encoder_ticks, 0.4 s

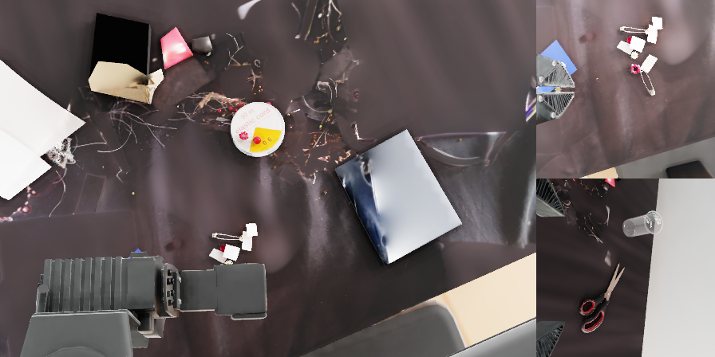R joints 26 -13 -31 -155 -4 72 43, 369 -318 216, 76 25 -59, 30 -95 -2, 108. L joints -36 52 -88 -137 -51 70 -82, 233 161 36, -1 0 -100, -96 27 1, 8. Camera 162 52 850, 20 -6 -98, -30 -95 0
2345,1904,1700,280,2004,2864,2535,108,1643,2641,1045,493,1469,2841,1111,8

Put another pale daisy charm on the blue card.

2345,1904,1700,280,2004,2864,2535,108,1681,2738,1120,474,1567,2760,1194,6
